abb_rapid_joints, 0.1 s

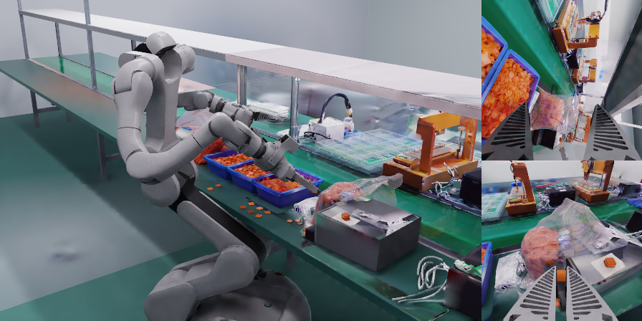R joints -70 -33 -10 -125 37 -74 11, 595 -87 190, 62 48 -62, 60 -80 -1, 16. L joints 152 -17 -13 -164 -98 21 26, 371 246 257, 94 -3 -34, 34 1 94, 119. Camera 908 -1672 869, -32 88 -34, 94 34 0
T_ROB_R: MoveAbsJ [-70.1,-33.1,-10.4,-125.4,36.5,-74.3,11.5], vmax, fine, tool0;
T_ROB_R: g_MoveTo 16.0;
T_ROB_L: MoveAbsJ [152.1,-17.3,-12.8,-163.8,-98.5,21.4,25.9], vmax, fine, tool0;
T_ROB_L: g_MoveTo 118.9;

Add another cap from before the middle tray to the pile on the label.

T_ROB_R: MoveAbsJ [-60.0,-38.6,-16.9,-108.3,35.4,-63.0,18.3], vmax, fine, tool0;
T_ROB_R: g_MoveTo 14.1;
